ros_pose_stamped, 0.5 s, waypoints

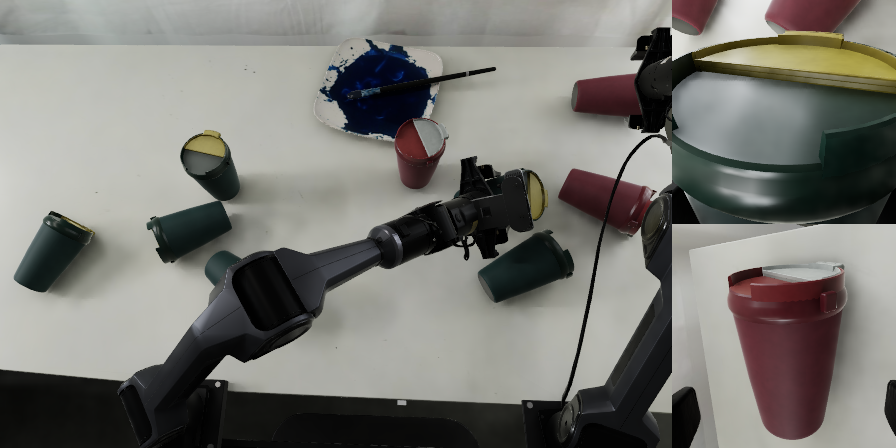R 570 -454 113, 49 -7 -87, -87 2 -49, 99. L 362 -208 85, 50 -58 -64, -86 -25 -45, 78. Camera -2 -13 843, 38 10 -92, 6 -99 -8
right_pose: {position: {x: 0.5699, y: -0.4537, z: 0.1133}, orientation: {x: -0.669, y: 0.697, z: -0.203, w: 0.158}}
right_gripper: {position: 0.0992}
left_pose: {position: {x: 0.3619, y: -0.2075, z: 0.0850}, orientation: {x: 0.666, y: -0.612, z: 0.423, w: 0.049}}
left_gripper: {position: 0.0780}

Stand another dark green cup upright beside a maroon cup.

right_pose: {position: {x: 0.5697, y: -0.4537, z: 0.1132}, orientation: {x: -0.669, y: 0.697, z: -0.203, w: 0.158}}
right_gripper: {position: 0.0993}
left_pose: {position: {x: 0.4287, y: -0.2847, z: 0.1004}, orientation: {x: 0.672, y: -0.406, z: 0.552, w: 0.279}}
left_gripper: {position: 0.0604}
